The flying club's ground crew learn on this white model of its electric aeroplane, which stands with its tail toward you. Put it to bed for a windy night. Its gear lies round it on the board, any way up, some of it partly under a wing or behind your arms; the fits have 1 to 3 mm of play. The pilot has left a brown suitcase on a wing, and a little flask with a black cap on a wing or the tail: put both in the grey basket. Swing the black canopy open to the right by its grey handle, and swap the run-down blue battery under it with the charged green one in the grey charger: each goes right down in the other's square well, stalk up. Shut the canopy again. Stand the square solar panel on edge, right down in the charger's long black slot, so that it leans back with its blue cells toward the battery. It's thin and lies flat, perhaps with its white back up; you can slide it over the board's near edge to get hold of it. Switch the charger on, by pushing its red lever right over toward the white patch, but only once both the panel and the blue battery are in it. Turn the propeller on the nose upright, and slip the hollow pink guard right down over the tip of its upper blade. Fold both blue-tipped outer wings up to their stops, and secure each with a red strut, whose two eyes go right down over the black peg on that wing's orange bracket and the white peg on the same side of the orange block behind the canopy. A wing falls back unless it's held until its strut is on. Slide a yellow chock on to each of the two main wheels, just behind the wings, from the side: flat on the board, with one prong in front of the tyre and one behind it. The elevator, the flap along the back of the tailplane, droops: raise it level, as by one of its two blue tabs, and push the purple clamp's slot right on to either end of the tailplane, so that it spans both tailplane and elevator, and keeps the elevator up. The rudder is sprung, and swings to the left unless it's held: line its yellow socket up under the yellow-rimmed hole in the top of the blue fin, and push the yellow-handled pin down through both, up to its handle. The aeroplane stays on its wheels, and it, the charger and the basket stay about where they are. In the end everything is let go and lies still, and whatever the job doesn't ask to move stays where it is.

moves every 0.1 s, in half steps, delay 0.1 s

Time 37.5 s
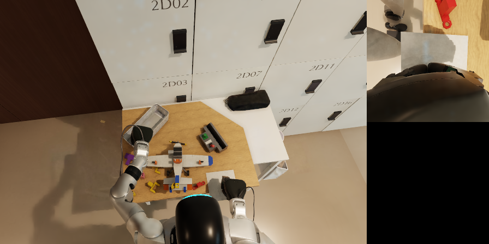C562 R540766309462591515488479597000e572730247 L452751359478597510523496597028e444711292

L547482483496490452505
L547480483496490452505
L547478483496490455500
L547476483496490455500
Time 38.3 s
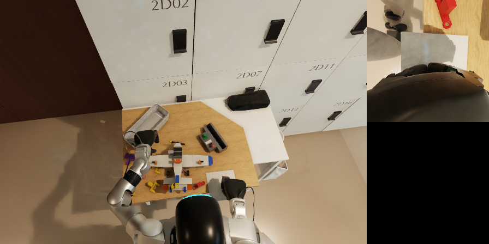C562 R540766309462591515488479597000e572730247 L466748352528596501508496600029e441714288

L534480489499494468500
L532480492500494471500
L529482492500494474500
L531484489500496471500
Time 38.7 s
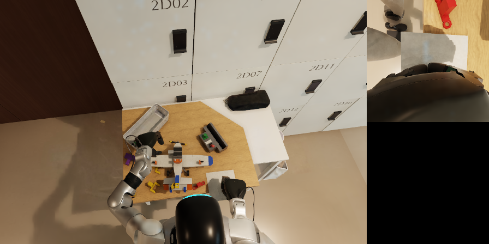C562 R540766309462591515488479597000e572730247 L472746349545589500503498600029e441716287

L522484493500498478500
L519484496500498481500
L519486496501498484500
L520488494500496481500
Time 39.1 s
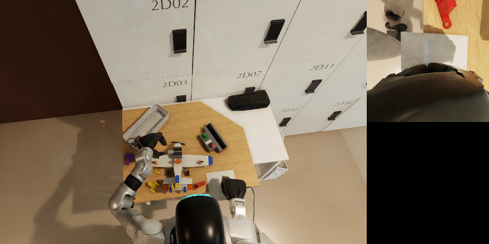C562 R540766309462591515488479597000e572730247 L475745348555583500500500600029e442718286

L519488493500496481500
L519488493500498481500
L515488495502500487500
L510488499503500492500
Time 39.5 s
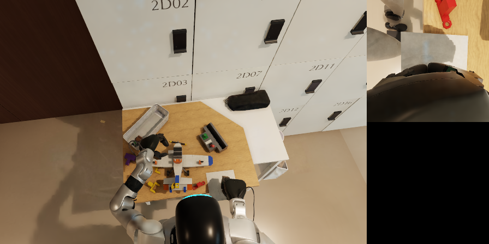C562 R540766309462591515488479597000e572730247 L478744346562578500498501600029e442720285

L504490501
L504492501
L504492501
L504492501
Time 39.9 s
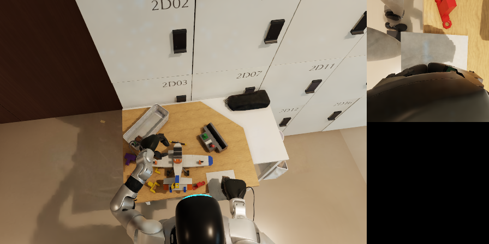C562 R540766309462591515488479597000e572730247 L478744346563577501497501600029e442720285

L503496499
L503498499
hold
hold
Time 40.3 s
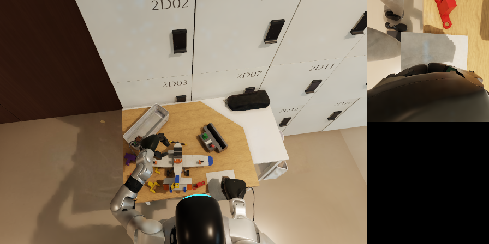C562 R540766309462591515488479597000e572730247 L479743346564577501497500600029e442720285

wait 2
L506512499
L508522498
L508526498
L503522499
L502518501
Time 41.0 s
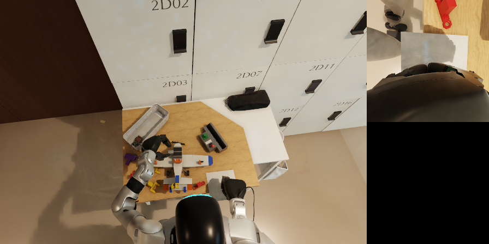C562 R540766309462591515488479597000e572730247 L481745346565576501498500600029e443722285

L503518499
L503520499
L501522498
L503522499
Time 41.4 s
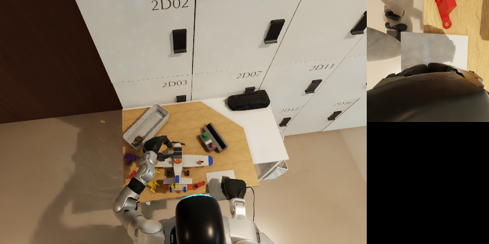C562 R540766309462591515488479597000e572730247 L482748346565576502498500600029e444723284

L500516500
L500510500
L497506501
L497506501
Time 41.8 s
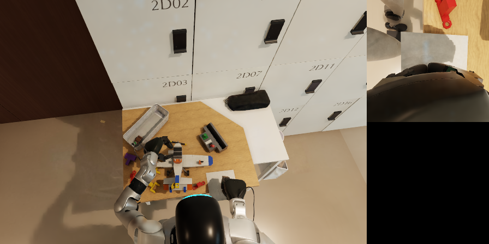C562 R540766309462591515488479597000e572730247 L482750346565576502498500600029e445724284

L498504499
L498504499499500502469
L498502499499500502469
L498502499499500502480
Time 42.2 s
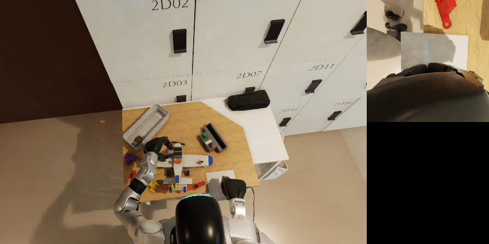C562 R540766309462591515488479597000e572730247 L482750346565576501498500600018e445724284

L498502499500500500491
L498502499500500500491
L498502499500500500491
hold
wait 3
